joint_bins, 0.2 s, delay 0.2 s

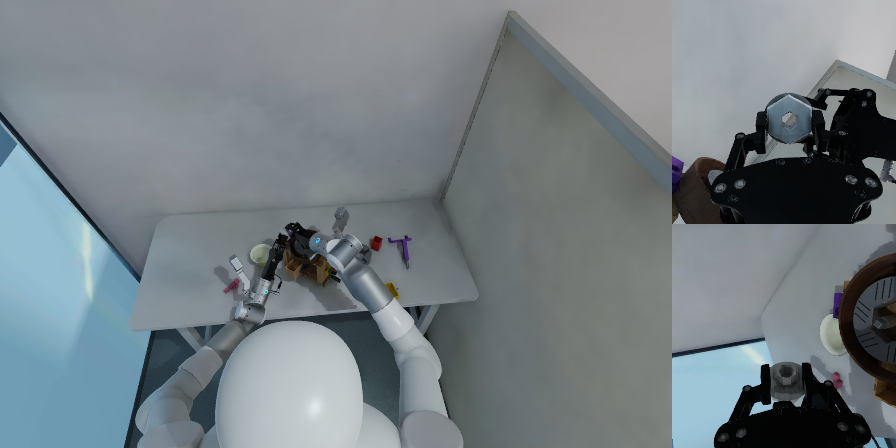R joints 56 10 -38 -80 128 10 -56, 623 58 262, 65 60 -47, -23 -43 -87, 29. L joints -36 25 55 -68 -104 -30 -39, 610 91 242, 73 -39 56, -68 -34 65, 38. Camera -57 -51 1142, 63 -3 -78, -3 -100 1

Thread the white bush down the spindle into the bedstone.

128 128 128 129 128 128 129 100 128 128 128 128 128 128 128 0
